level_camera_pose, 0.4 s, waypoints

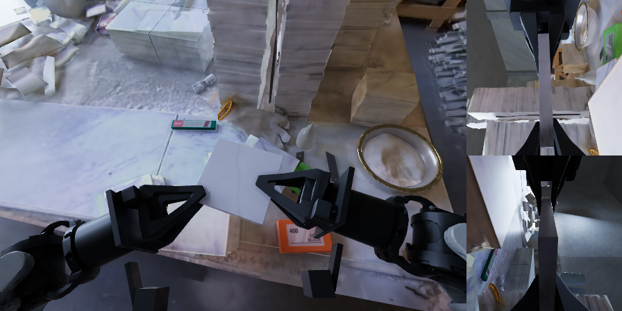R 23 277 107, -92 1 38, -1 -100 1, 11. L -68 278 92, 91 1 42, -1 100 0, 11. Camera 448, -6 88 48, 100 7 0
R506569277408501538499400501011 L483569273591501542499600500011

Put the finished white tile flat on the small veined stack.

R513569275408502539498400500039 L474571272591501542499600500000
